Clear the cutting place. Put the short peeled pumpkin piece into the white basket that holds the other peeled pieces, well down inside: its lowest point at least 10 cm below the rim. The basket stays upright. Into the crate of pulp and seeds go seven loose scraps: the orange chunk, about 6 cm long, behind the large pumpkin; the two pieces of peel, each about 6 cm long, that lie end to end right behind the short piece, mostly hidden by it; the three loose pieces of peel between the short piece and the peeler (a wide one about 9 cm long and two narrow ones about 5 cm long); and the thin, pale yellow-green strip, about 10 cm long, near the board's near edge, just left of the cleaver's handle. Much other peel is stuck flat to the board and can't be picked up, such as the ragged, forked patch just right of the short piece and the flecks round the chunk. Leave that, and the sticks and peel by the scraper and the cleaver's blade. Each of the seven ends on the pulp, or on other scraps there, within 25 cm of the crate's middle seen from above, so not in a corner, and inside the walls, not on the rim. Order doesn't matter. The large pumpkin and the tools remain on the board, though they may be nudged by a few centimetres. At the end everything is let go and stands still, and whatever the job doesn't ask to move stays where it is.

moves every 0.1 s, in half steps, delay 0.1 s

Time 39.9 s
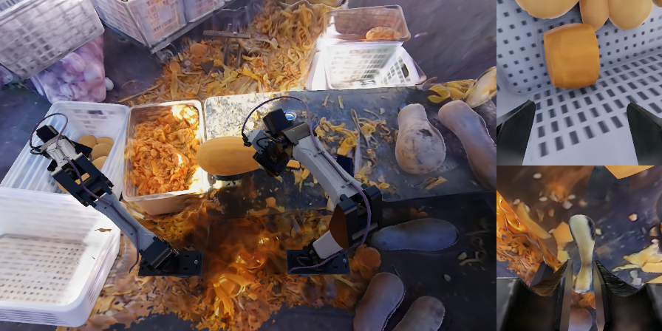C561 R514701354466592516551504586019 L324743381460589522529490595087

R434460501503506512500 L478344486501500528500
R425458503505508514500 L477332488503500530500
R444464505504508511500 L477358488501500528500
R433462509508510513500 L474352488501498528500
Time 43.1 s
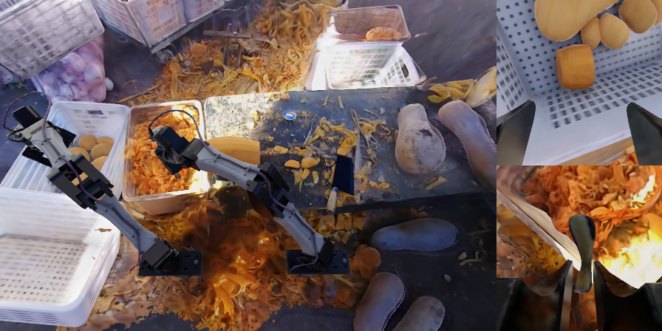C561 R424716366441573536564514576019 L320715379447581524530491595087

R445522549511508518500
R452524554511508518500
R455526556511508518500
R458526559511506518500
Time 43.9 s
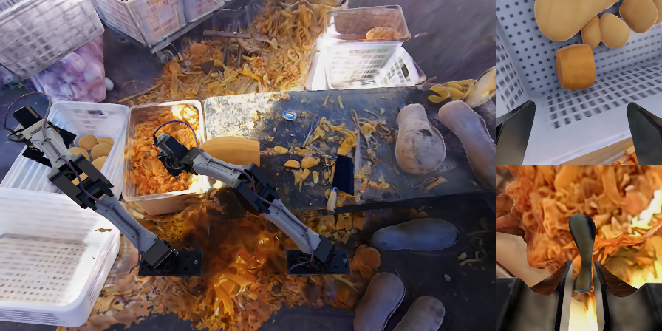C561 R418740377442571539566514574019 L320715379447581524530491595087

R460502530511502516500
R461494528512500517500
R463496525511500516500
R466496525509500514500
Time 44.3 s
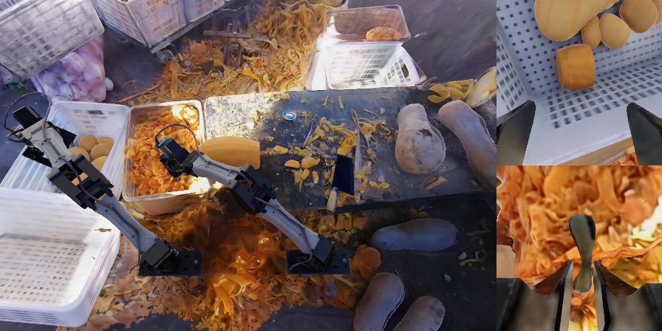C561 R417746378441571539566514574019 L320715379447581524530491595087

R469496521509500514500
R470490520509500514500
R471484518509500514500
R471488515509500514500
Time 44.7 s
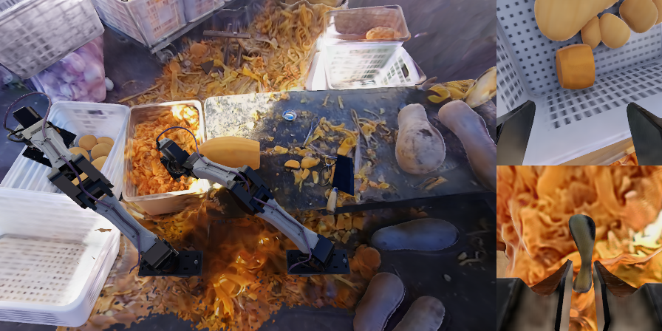C561 R416749379441570540566514573019 L320715379447581524530491595087

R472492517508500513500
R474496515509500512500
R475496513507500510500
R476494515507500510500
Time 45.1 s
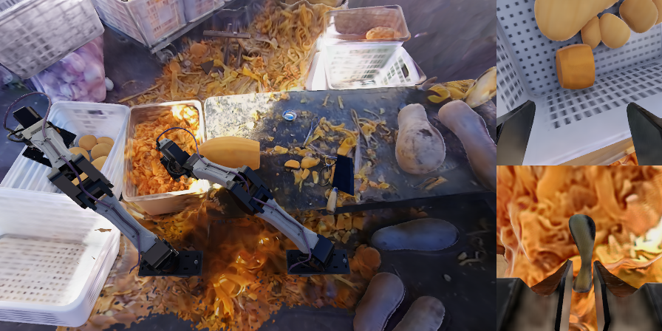C561 R415750380440569540566514574019 L320715379447581524530491595087

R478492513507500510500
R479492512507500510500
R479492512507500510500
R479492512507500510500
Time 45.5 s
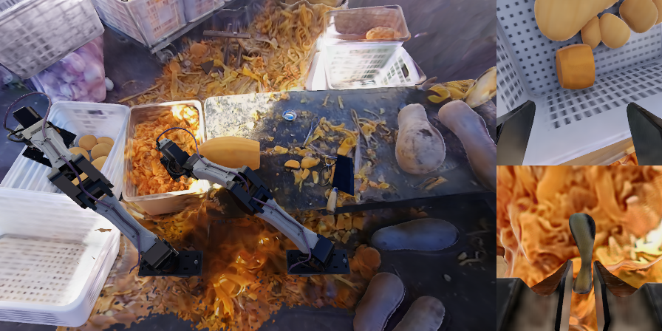C561 R415750380440568541566515574019 L320715379447581524530491595087

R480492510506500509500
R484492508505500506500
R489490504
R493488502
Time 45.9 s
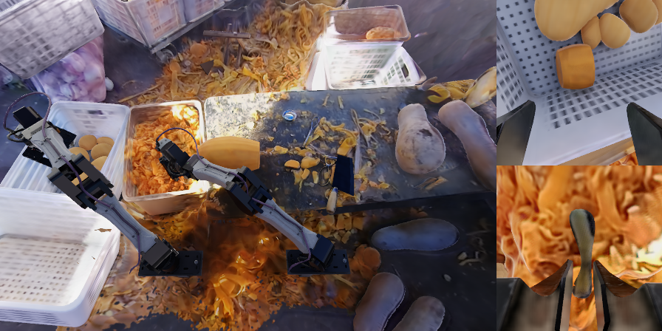C561 R413750381437566542566515574019 L320715379447581524530491595087

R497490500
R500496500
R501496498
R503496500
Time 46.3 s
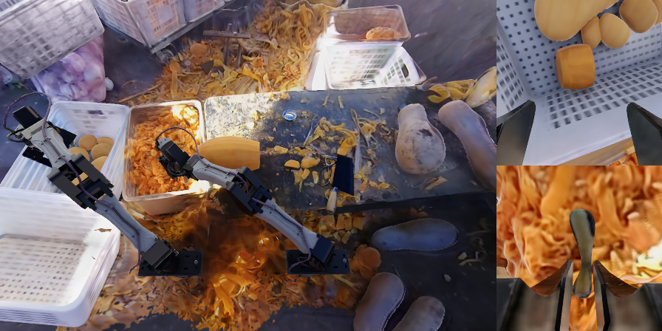C561 R412750382437564543565515574019 L320715379447581524530491595087

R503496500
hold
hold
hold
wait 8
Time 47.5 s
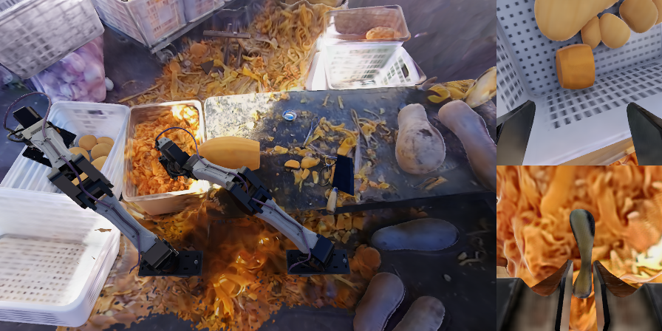C561 R412750382437565542565515574019 L320715379447581524530491595087

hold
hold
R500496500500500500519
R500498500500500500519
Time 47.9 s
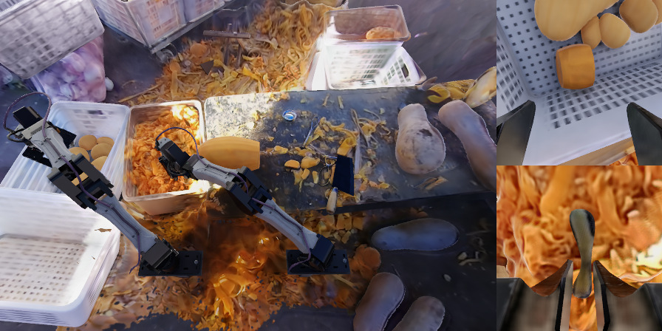C561 R413750382437565542566515574023 L320715379447581524530491595087

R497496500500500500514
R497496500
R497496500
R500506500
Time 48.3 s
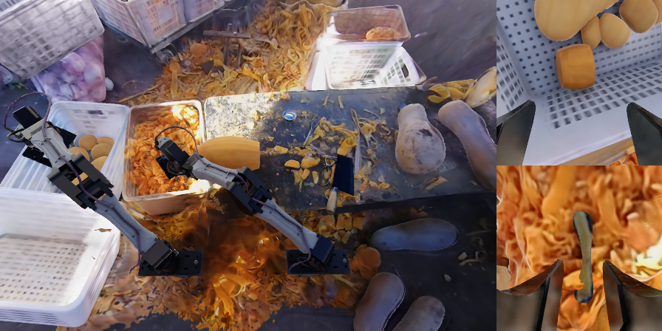C561 R412749382437565542565515574037 L320715379447581524530491595087

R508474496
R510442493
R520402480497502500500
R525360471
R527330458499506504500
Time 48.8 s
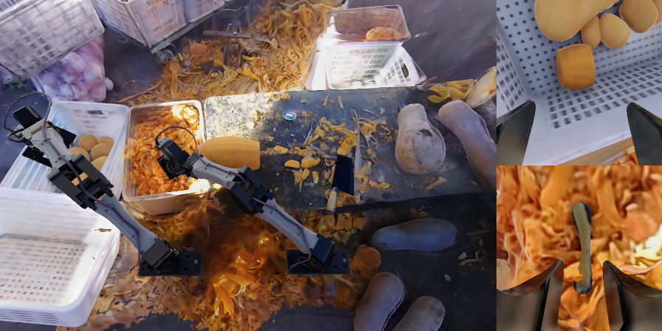C561 R416745380440569540566514574037 L320715379447581524530491595087

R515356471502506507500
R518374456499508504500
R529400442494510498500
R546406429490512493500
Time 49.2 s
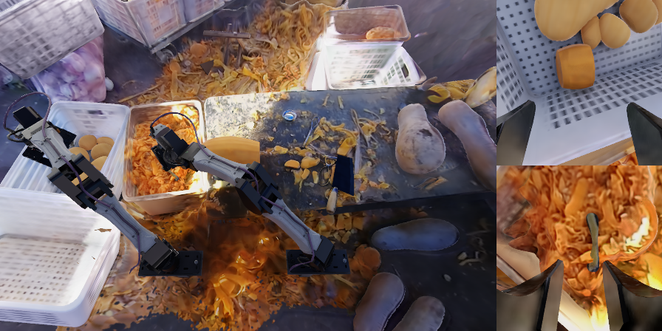C561 R417723376437565543566516573037 L320715379447581524530491595087

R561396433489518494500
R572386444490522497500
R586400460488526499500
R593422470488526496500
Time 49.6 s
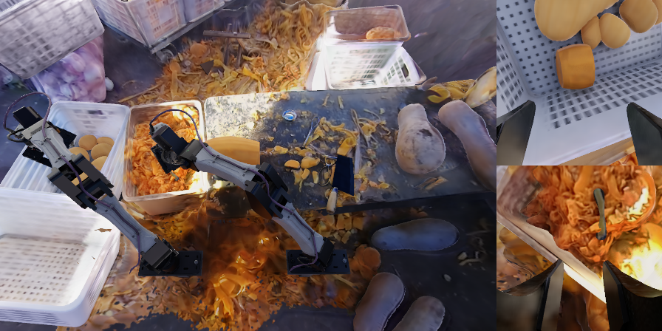C561 R425707368441568544571517568037 L320715379447581524530491595087

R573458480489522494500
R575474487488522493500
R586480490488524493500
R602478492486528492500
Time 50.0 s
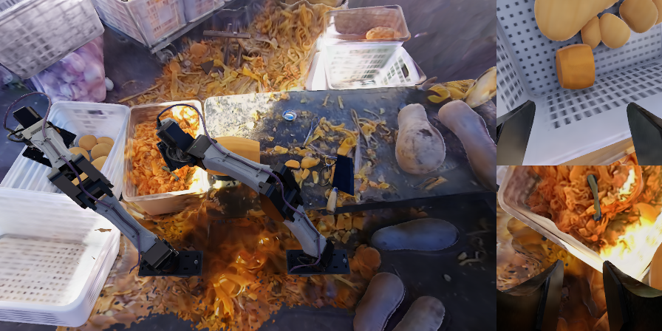C561 R434703364447573544576518562037 L320715379447581524530491595087

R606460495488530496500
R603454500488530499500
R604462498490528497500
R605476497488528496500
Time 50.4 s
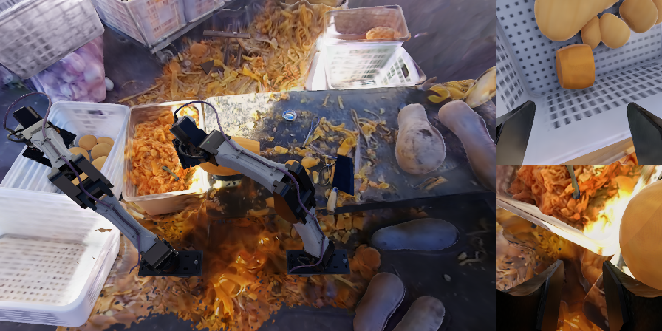C561 R448698365453576545583520552037 L320715379447581524530491595087

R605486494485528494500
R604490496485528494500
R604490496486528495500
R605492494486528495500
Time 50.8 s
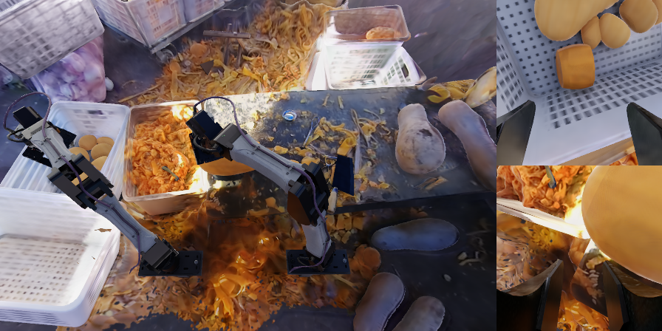C561 R462696366461580546589520541037 L320715379447581524530491595087

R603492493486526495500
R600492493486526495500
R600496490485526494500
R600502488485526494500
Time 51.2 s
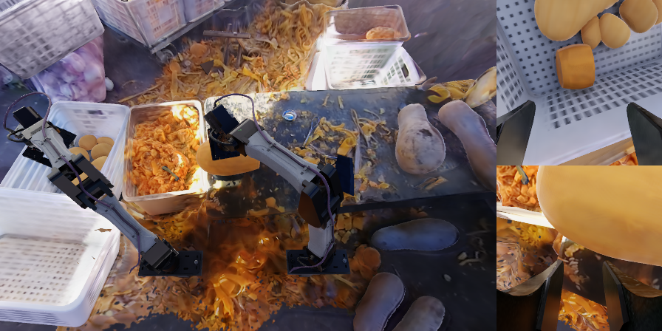C561 R476695368469583546594519529037 L320715379447581524530491595087

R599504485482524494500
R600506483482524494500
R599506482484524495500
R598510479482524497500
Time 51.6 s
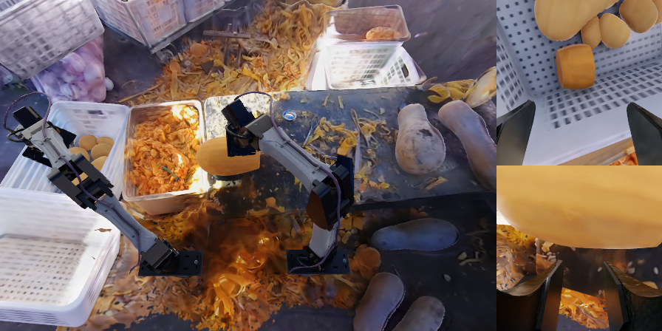C561 R490696370478587544597517516037 L320715379447581524530491595087

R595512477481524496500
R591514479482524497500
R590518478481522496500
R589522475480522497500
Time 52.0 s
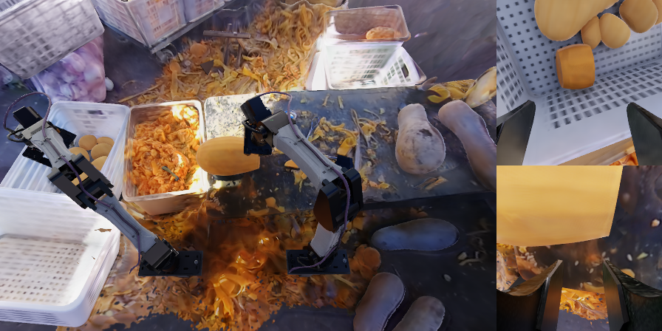C561 R505698371486590541599515503037 L320715379447581524530491595087

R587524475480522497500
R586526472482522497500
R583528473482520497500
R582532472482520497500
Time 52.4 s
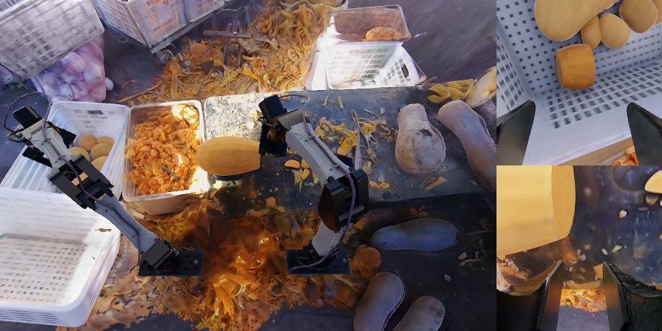C561 R518702372493593536599512489037 L320715379447581524530491595087

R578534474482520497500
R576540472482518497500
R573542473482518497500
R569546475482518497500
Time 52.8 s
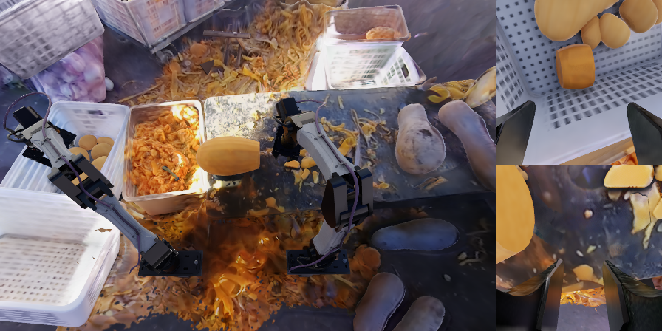C561 R531708372499596530597508476037 L320715379447581524530491595087

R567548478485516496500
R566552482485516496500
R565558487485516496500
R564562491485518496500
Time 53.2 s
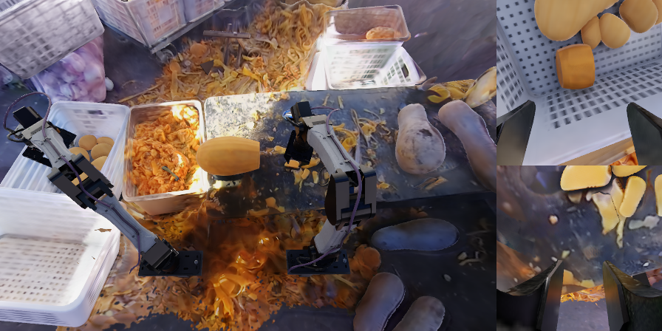C561 R542713370504597524594505465037 L320715379447581524530491595087

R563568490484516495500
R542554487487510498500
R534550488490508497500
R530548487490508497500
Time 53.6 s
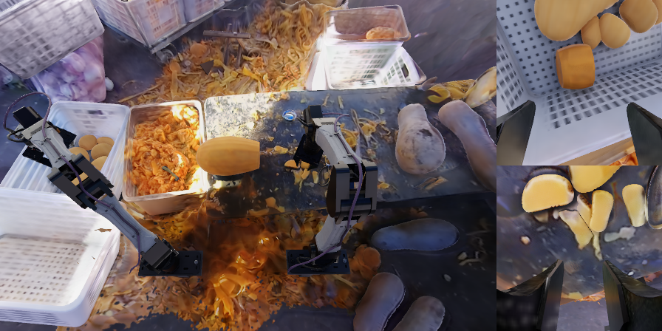C561 R550720371506598519591502458037 L320715379447581524530491595087

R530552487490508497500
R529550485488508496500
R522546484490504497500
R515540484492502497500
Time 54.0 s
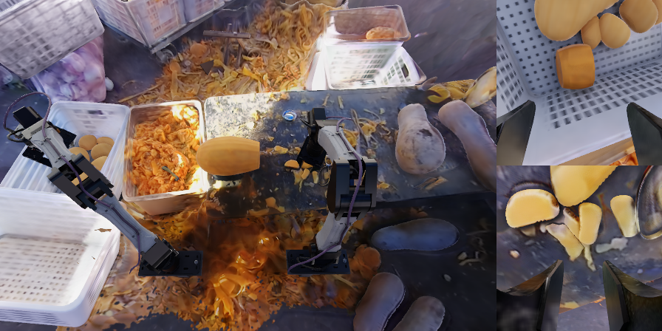C561 R554724371507598516589501455037 L320715379447581524530491595087

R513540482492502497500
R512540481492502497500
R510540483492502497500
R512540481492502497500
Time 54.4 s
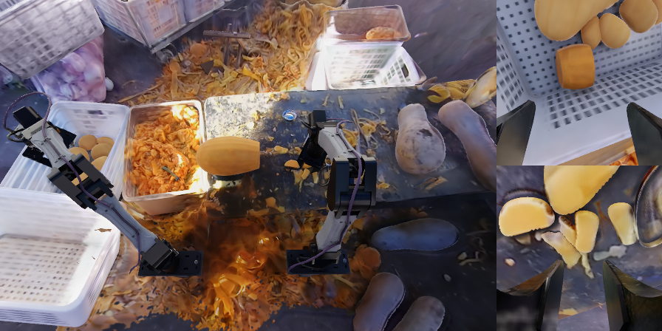C561 R554727372507598516589501454037 L320715379447581524530491595087

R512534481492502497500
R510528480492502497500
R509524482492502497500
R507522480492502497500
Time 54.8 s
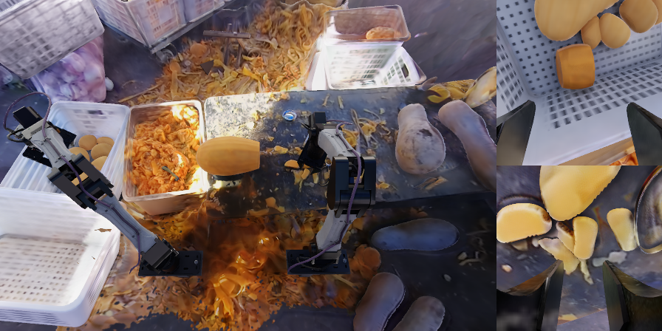C561 R555729372507598517589501454037 L320715379447581524530491595087

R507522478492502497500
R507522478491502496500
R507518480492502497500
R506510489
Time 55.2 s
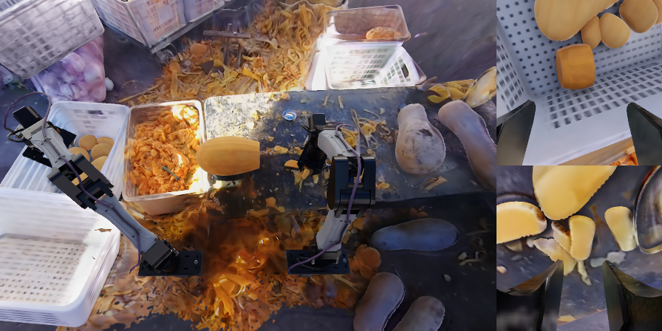C561 R555731370508599514589499454037 L320716379447581524530491595087

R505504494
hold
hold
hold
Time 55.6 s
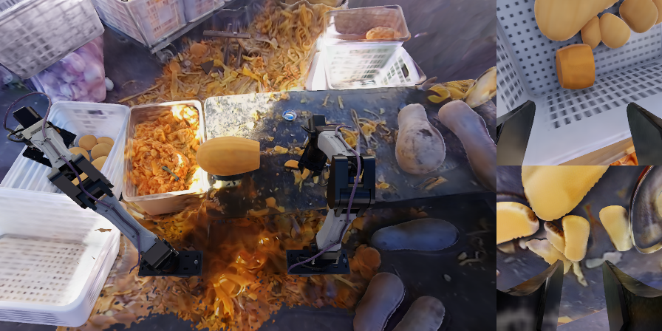C561 R556732369509599513588498453037 L320716379447581524530491595087

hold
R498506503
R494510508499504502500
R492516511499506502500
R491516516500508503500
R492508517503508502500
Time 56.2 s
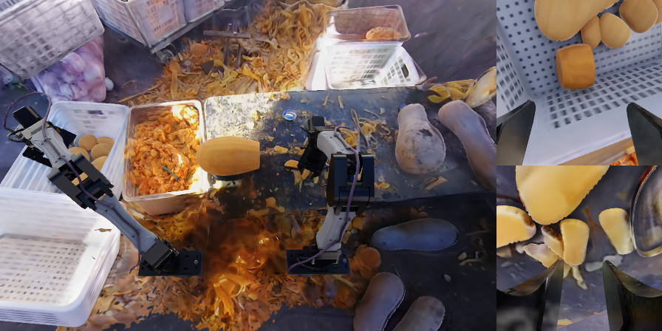C561 R556735369509599511588497452037 L320715379447581524530491595087

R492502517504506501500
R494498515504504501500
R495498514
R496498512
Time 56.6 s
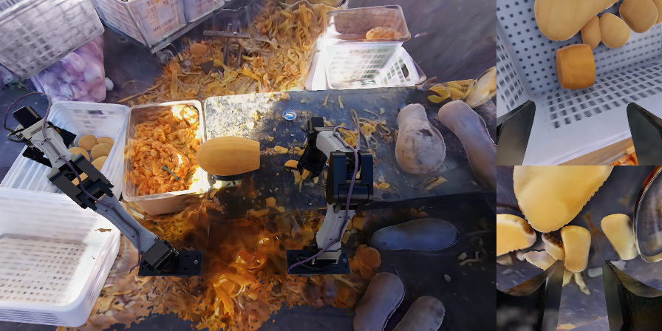C561 R556735370509599511587497451037 L320715379447581524530491595087

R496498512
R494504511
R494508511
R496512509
